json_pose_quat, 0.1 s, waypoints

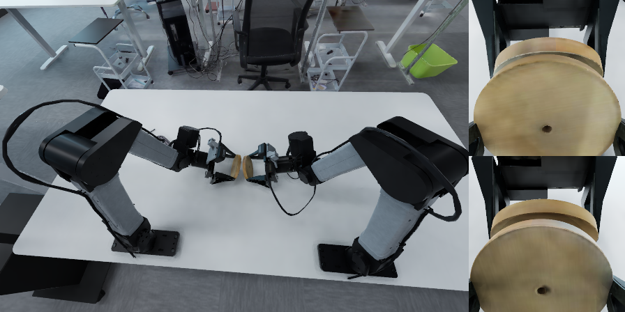R 260 -4 48, -1 95 -31, 100 1 -2, 90. L 261 63 47, -1 -94 -34, -100 0 2, 90. Camera -27 9 620, 50 8 -86, 8 -100 -4
{"right": {"position": [0.260, -0.004, 0.048], "rotation": [0.421, -0.575, -0.571, -0.407], "gripper": 0.090}, "left": {"position": [0.261, 0.063, 0.047], "rotation": [0.412, 0.581, -0.576, 0.401], "gripper": 0.090}}

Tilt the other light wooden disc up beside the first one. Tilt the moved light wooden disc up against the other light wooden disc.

{"right": {"position": [0.262, -0.005, 0.048], "rotation": [0.421, -0.571, -0.573, -0.410], "gripper": 0.073}, "left": {"position": [0.262, 0.063, 0.046], "rotation": [0.406, 0.586, -0.578, 0.397], "gripper": 0.074}}
